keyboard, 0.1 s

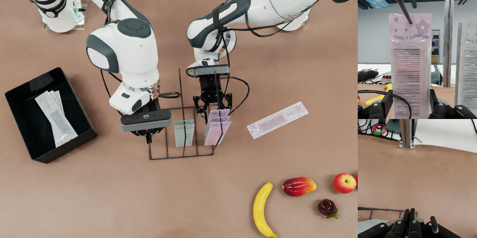R -97 770 216, 0 90 -44, -98 -9 -17, 6. L 119 879 310, 8 -2 -100, -100 1 -8, 61. Camera 1052, -1 94 34, 100 1 0

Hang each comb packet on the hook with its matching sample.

R> x6 L> s1 x10
